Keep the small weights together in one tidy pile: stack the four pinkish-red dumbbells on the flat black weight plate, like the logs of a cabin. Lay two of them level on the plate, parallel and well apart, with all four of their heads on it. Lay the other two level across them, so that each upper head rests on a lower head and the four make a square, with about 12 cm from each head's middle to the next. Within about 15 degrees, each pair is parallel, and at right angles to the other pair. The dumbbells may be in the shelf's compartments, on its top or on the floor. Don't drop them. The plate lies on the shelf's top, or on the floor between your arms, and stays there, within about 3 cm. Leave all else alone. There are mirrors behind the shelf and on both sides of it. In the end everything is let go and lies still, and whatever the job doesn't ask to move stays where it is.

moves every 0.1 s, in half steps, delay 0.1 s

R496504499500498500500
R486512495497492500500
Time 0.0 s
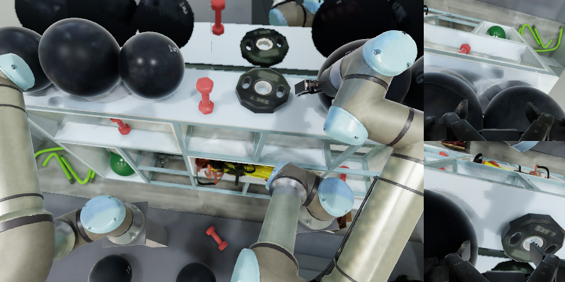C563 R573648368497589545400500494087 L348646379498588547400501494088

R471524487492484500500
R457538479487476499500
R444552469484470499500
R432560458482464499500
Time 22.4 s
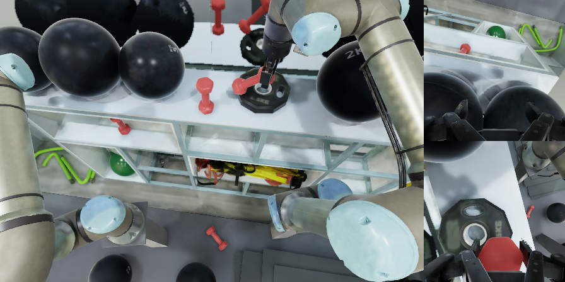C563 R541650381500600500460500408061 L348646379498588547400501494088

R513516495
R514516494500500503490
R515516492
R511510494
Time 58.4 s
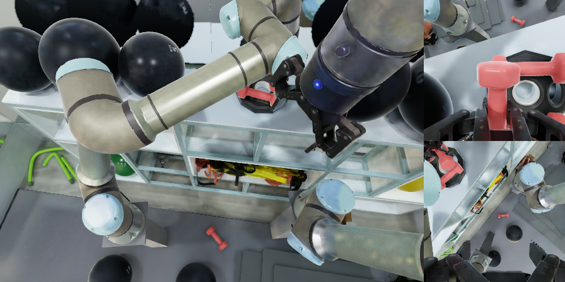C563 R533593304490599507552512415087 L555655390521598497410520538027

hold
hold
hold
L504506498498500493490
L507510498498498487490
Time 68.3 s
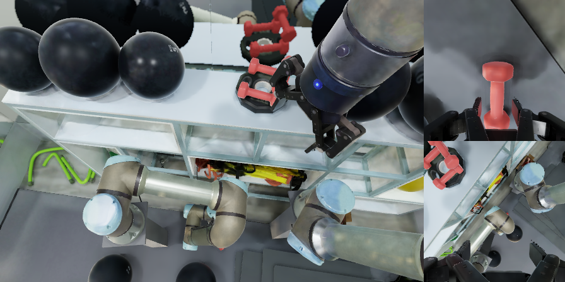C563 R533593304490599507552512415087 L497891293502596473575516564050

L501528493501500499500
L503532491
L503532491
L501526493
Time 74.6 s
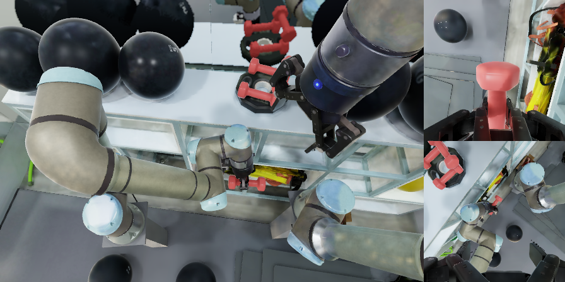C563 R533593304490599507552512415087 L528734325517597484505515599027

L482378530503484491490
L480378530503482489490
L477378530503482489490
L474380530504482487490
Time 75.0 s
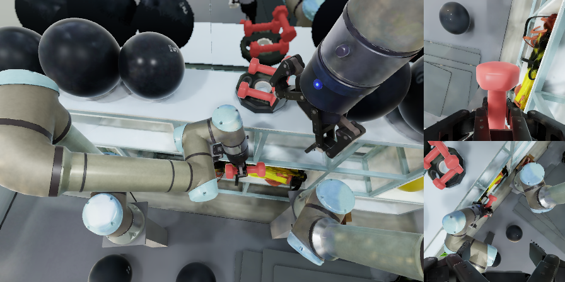C563 R533593304490599507552512415087 L525712331525596488495514599027

L473382532503482489490
L468382533503482489490
L466382534503482489490
L461384532504482487490
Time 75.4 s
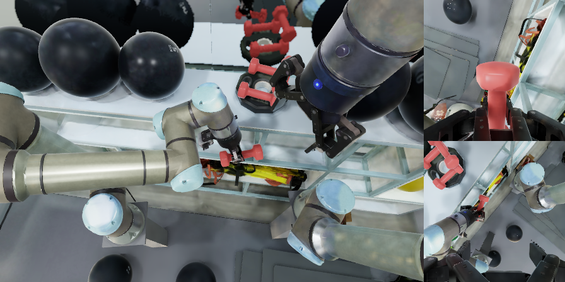C563 R533593304490599507552512415087 L519690336533594493484513598027

L461384532504482487490
L463394528505484489490
L464404526504484490490
L478446515503490494490
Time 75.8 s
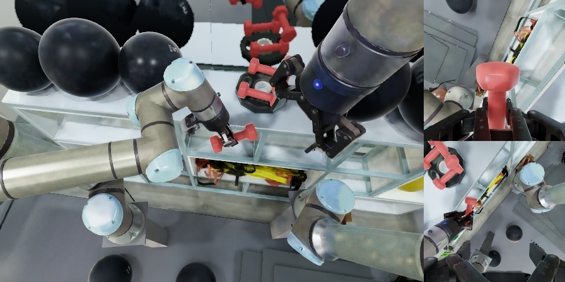C563 R533593304490599507552512415087 L512670341540592499475512596027

L490476507
L500500500
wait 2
L505494513499494501490
L522478543496480504490
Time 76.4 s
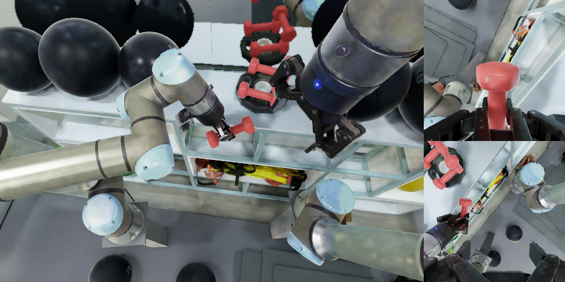C563 R533593304490599507552512415087 L510665343542591501472512595027

L546460588493458507490
L563448631490440510490
L568448664489428512490
L563456684488422510490
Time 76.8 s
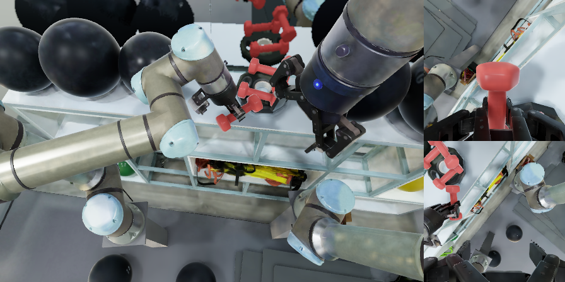C563 R533593304490599507552512415087 L519658360536593507446514583027

L553472688488422510490
L538486676490428510490
L523494645493442507490
L510500595496462504490
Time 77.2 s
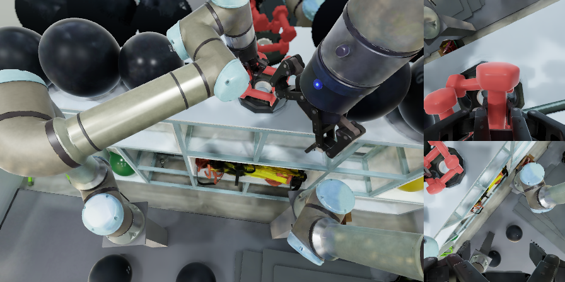C563 R533593304490599507552512415087 L528652392525596515414515548027

L503502544499484501490
L500502511
hold
hold
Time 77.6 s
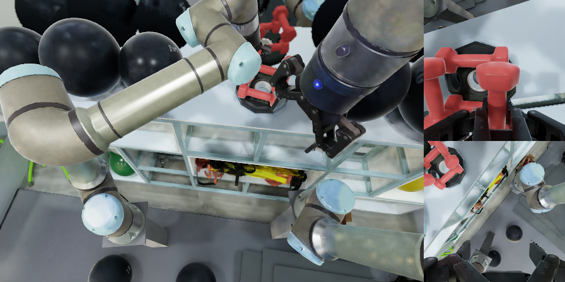C563 R533593304490599507552512415087 L529653401522596517408514538027

hold
L500506500
L500512500
L500516500501500501490
L500514500
L501514499
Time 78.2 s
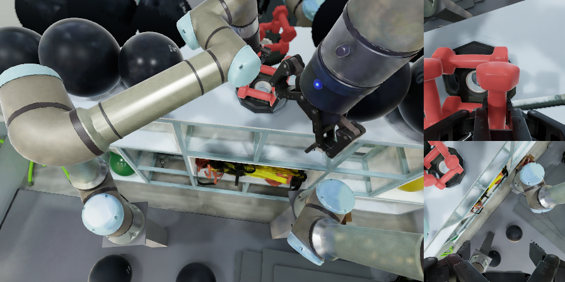C563 R533593304490599507552512415087 L529655401521596517408513538027

L501514499
L501510499
L500508500
L500506500
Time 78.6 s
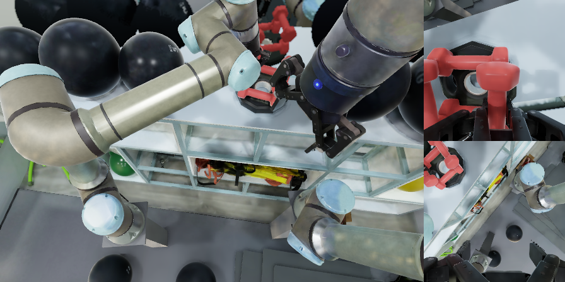C563 R533593304490599507552512415087 L529657401521596517408513538027

L500506500
L499506499
L499508499
L499508499
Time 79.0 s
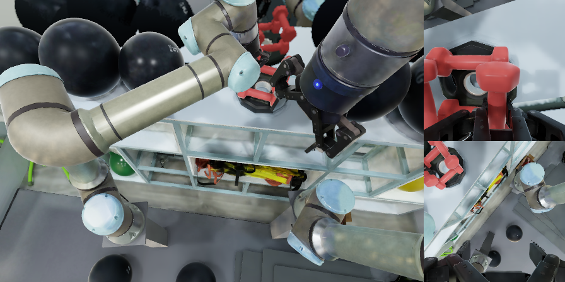C563 R533593304490599507552512415087 L529658401521596518408513538027

L499512499
L500500500
L500500500500500500490
hold
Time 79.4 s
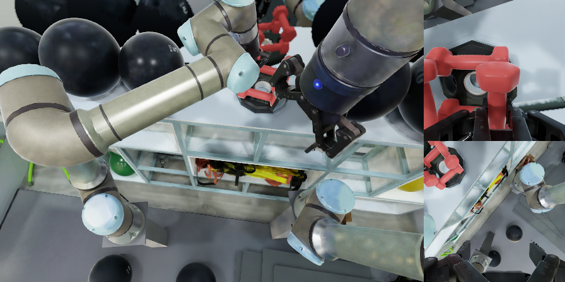C563 R533593304490599507552512415087 L529658401522596518409513538027

hold
L500500500500500500523
L500500500500500500523
L500498500500500500523
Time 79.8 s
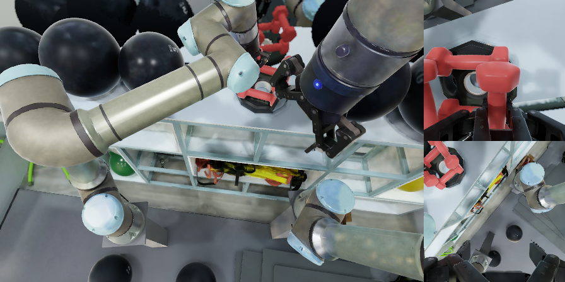C563 R533593304490599507552512415087 L529658401522596518409514538031

L499496499500500500515
L497484497
L494476495
L491454492
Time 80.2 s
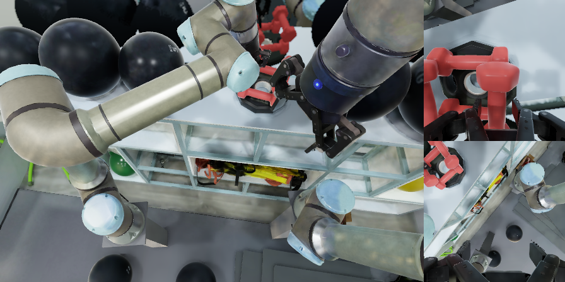C563 R533593304490599507552512415087 L529657401522596518409514538050

L487442488
L485424486
L483420484
L485398486
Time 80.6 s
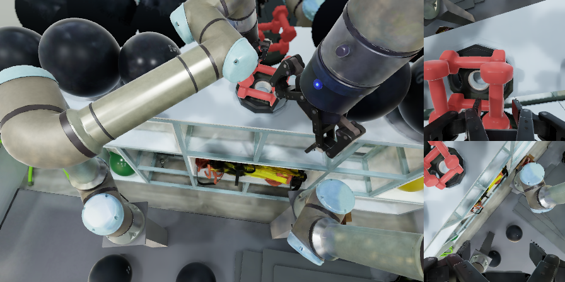C563 R533593304490599507552512415087 L526646399522596518409514538050

L487382488
L494418495
L499472499
L500506500
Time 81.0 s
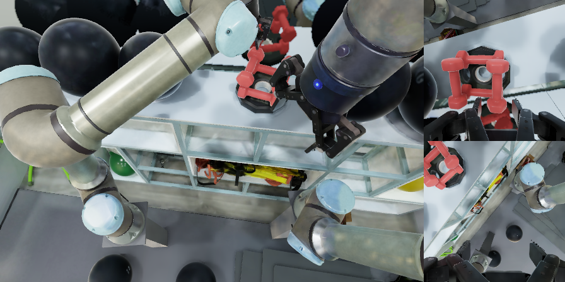C563 R533593304490599507552512415087 L524629397522596518409514538050

hold
hold
hold
hold
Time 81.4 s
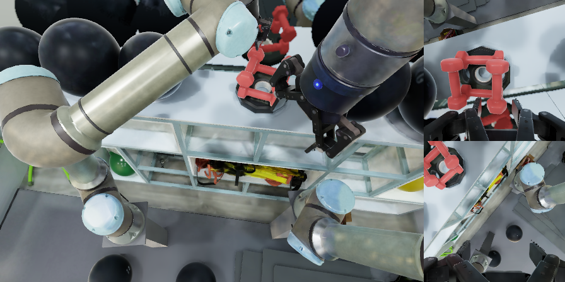C563 R533593304490599507552512415087 L524629397522596518409514538050

hold
hold
hold
hold
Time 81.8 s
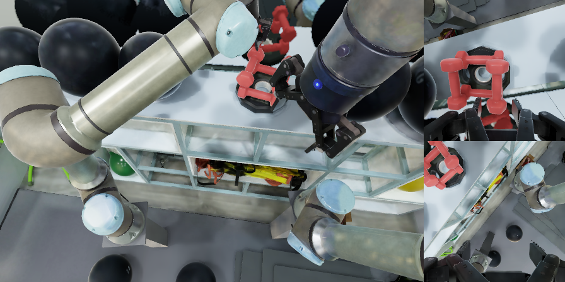C563 R533593304490599507552512415087 L524629397522596518409514538050

hold
hold
hold
hold
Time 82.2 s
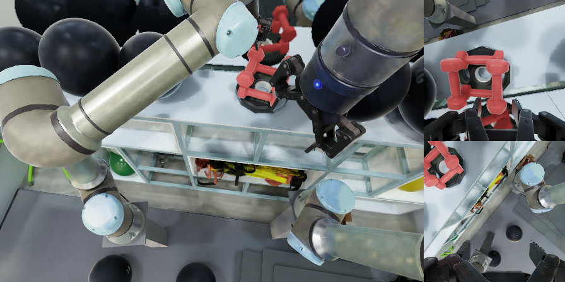C563 R533593304490599507552512415087 L524629397522596518409514538050

done
